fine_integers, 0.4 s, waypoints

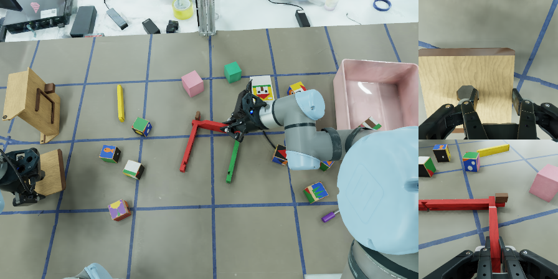R 567 -49 34, 19 68 -71, 96 -27 0, 15. L 372 509 64, 0 -1 -100, -95 -32 0, 56. Camera 177 -20 801, 41 3 -91, -2 -100 -4
56657,-4875,3436,-20262,-15369,-8422,1505,37186,50901,6351,25449,-18325,22,5598

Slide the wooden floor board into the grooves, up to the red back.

56651,-4874,3457,-20252,-15381,-8424,0,36320,46063,14840,25444,-18351,43,1557
